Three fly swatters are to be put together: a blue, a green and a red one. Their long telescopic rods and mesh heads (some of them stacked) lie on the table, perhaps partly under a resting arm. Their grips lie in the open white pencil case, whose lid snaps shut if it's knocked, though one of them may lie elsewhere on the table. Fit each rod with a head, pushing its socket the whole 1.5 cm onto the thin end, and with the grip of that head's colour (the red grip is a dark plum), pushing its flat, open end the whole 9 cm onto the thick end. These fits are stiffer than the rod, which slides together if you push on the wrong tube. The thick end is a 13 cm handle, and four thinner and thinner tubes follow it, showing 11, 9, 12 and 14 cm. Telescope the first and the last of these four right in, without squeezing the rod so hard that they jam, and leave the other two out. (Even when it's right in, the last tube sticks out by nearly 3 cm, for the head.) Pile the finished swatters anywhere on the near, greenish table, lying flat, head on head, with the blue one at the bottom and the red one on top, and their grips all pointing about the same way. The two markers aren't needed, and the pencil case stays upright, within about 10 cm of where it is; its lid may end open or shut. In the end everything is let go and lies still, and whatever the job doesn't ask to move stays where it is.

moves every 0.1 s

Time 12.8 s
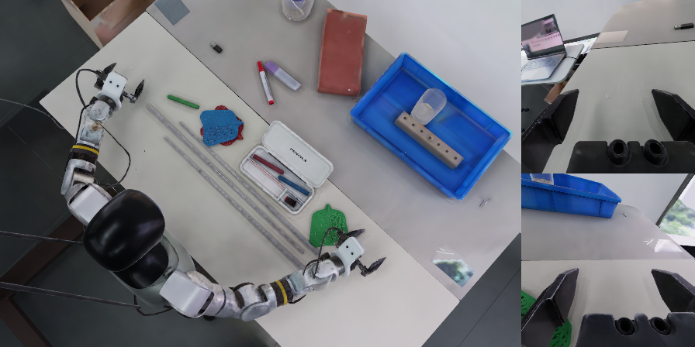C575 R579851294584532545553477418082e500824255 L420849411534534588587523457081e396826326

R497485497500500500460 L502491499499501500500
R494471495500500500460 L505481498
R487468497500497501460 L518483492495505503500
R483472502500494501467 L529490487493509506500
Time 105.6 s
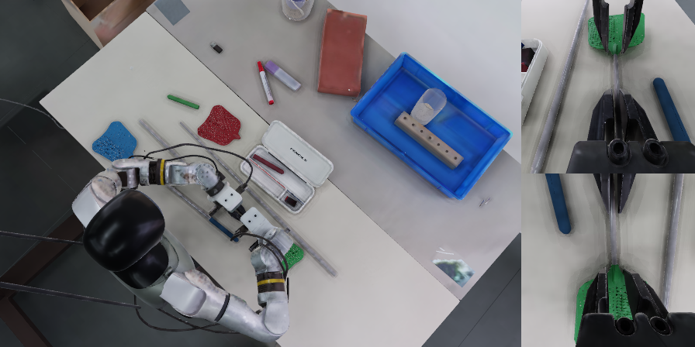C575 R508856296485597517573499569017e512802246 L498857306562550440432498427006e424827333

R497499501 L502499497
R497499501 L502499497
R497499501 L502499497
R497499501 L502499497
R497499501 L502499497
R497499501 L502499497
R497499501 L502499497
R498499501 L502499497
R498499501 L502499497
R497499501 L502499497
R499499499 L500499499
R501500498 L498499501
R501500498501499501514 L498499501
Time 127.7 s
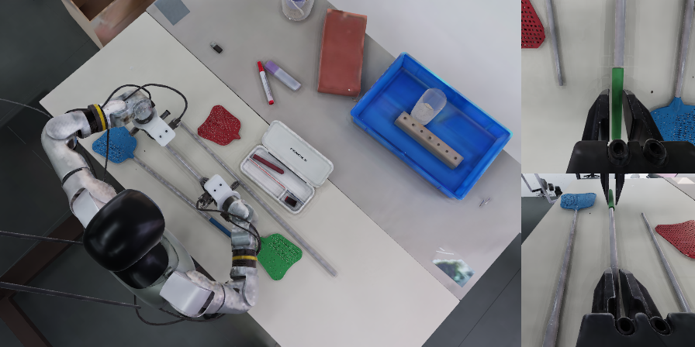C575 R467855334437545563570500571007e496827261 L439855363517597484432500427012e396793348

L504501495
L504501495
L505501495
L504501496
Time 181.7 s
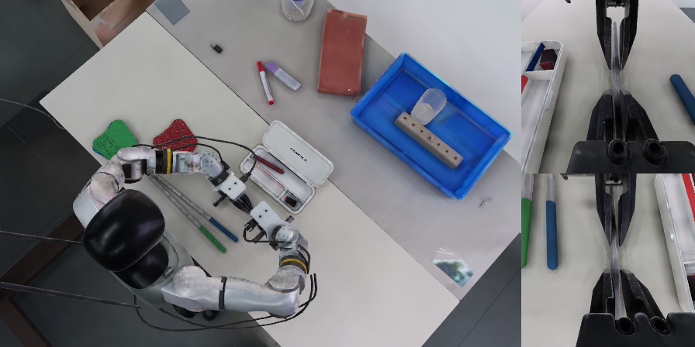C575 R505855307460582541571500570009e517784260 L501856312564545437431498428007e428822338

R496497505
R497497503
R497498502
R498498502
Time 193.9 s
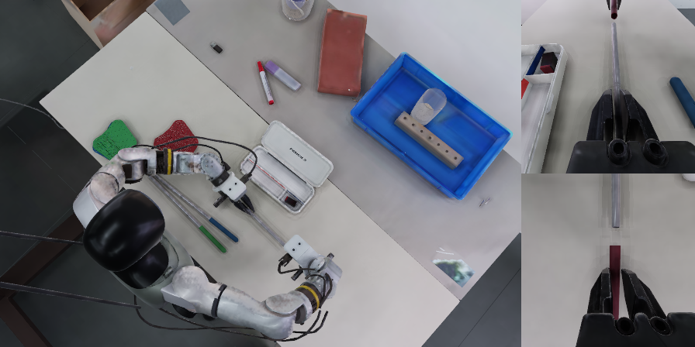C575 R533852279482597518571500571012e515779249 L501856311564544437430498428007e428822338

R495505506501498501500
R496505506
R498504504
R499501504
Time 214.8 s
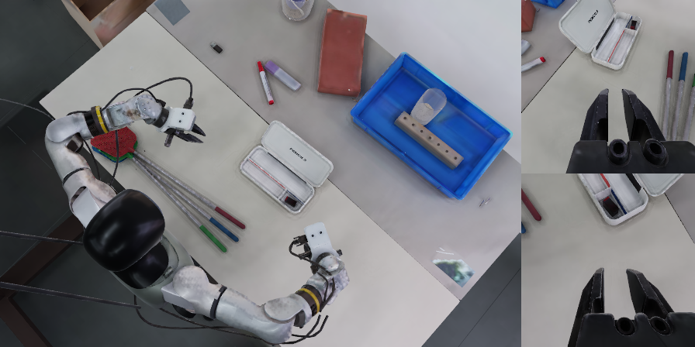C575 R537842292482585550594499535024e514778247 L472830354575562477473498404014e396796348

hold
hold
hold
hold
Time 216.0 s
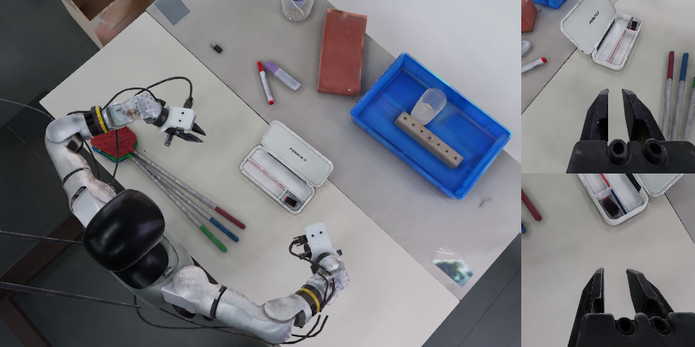C575 R537842292482585550594499535024e514778247 L472830355576561478473498404014e396796348

done
